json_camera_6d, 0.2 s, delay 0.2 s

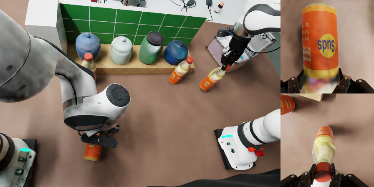R 446 -136 864, -7 71 70, 87 -30 39, 36. L -183 164 726, -36 46 81, -93 -29 -25, 65. Camera 815, 23 -45 -86
{"right": {"position": [0.446, -0.136, 0.864], "rotation": [-0.491, -0.633, 0.598, 0.868, -0.302, 0.393], "gripper": 0.036}, "left": {"position": [-0.183, 0.164, 0.726], "rotation": [-0.119, 0.841, -0.528, -0.926, -0.285, -0.245], "gripper": 0.065}}

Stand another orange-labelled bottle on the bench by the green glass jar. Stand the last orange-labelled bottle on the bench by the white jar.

{"right": {"position": [0.357, -0.112, 0.822], "rotation": [-0.488, -0.633, 0.601, 0.870, -0.299, 0.391], "gripper": 0.000}, "left": {"position": [-0.158, 0.099, 0.728], "rotation": [-0.168, 0.948, -0.269, -0.930, -0.243, -0.277], "gripper": 0.025}}
